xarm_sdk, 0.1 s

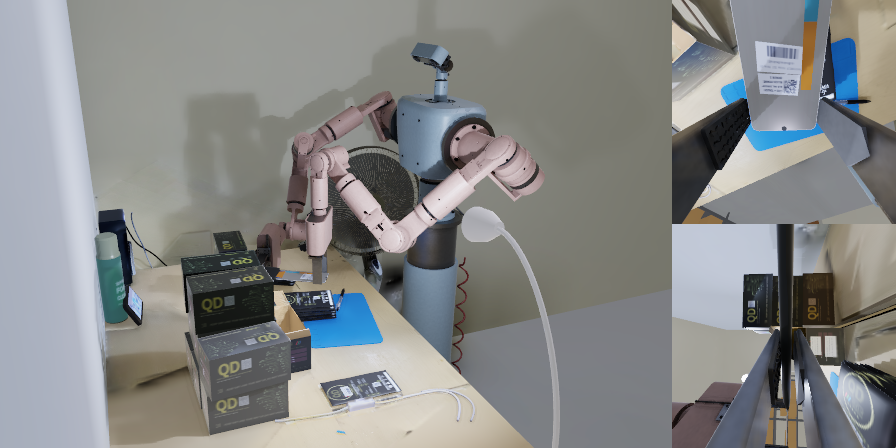R 590 35 144, 47 88 0, 1 0 -100, 10. L 439 154 153, -1 -1 -100, -50 -87 1, 63. Camera 947 1676 890, -32 -88 -34, -94 34 0
right.set_servo_cartesian([590.5, 34.7, 143.8, -89.8, -0.3, -28.1])
right.set_gripper_position(101)
left.set_servo_cartesian([439.1, 153.8, 153.3, 179.5, 0.1, -30.1])
left.set_gripper_position(657)

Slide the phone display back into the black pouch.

right.set_servo_cartesian([590.9, 34.1, 140.9, -90.1, -0.4, -28.4])
right.set_gripper_position(0)
left.set_servo_cartesian([449.3, 150.9, 154.2, 179.9, -0.1, -30.4])
left.set_gripper_position(597)
